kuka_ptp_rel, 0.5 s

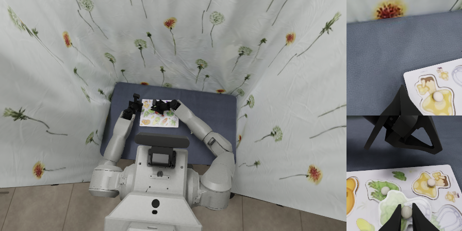R joints -31 -22 60 77 -17 -14 43, 524 145 44, 1 85 -53, 100 -3 -3, 13. L joints -7 22 -8 -100 19 38 2, 573 248 45, 76 -18 -63, -23 -97 0, 0. Camera 37 -35 1371, 32 1 -95, 8 -100 2

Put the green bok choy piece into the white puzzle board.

R: PTP_REL {A1 -1.51, A2 2.81, A3 1.34, A4 -9.95, A5 0.83, A6 5.24, A7 11.25}
R: GRIP(7.1)
